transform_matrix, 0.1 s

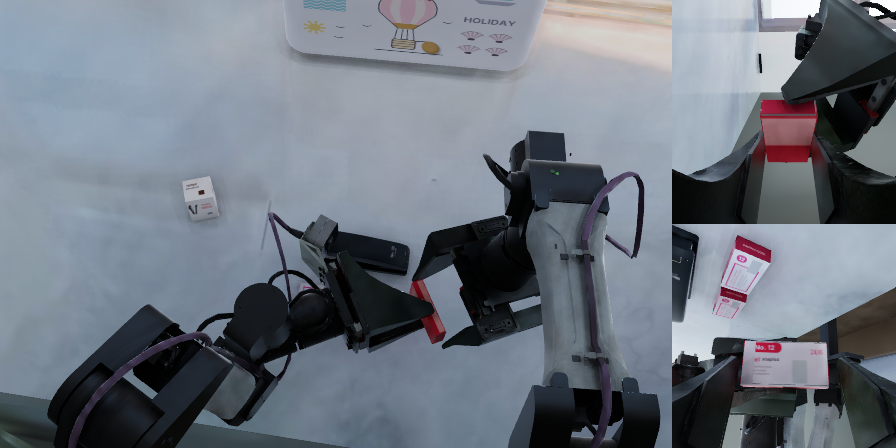R 369 -114 123, -13 30 -94, -87 -50 -4, 80. L 362 -91 116, 50 -87 2, -1 1 100, 36. Camera 47 -45 1033, 41 7 -91, 16 -99 0
right matrix: 0.481 -0.866 -0.134 0.369 -0.813 -0.499 0.302 -0.114 -0.328 -0.036 -0.944 0.123; gripper: 0.080
left matrix: 0.867 -0.014 0.499 0.362 0.499 0.010 -0.867 -0.091 0.007 1.000 0.016 0.116; gripper: 0.036

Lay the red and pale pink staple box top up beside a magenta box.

right matrix: 0.479 -0.863 -0.162 0.369 -0.809 -0.505 0.300 -0.110 -0.341 -0.013 -0.940 0.115; gripper: 0.079
left matrix: 0.867 -0.015 0.499 0.362 0.499 0.010 -0.867 -0.091 0.008 1.000 0.016 0.116; gripper: 0.034
